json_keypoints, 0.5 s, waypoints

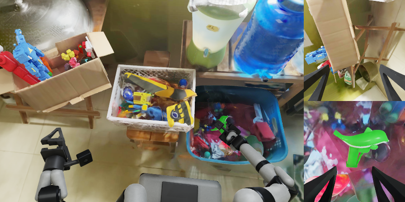R 465 -264 114, 43 6 -90, 74 -60 31, 63. L 226 439 685, 85 25 -47, -49 2 -87, 89. Camera 79 67 1388, 40 9 -91, 9 -99 -6
{"right": {"points": [414.0, -271.4, 222.0, 434.7, -239.5, 100.8, 495.9, -289.5, 126.6]}, "left": {"points": [124.0, 408.4, 741.1, 199.1, 439.8, 637.4, 252.3, 437.8, 732.7]}}

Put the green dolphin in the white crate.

{"right": {"points": [415.8, -252.5, 216.2, 448.9, -234.3, 95.8, 498.3, -286.3, 126.9]}, "left": {"points": [124.1, 408.4, 740.8, 199.4, 439.7, 637.2, 252.4, 437.6, 732.5]}}
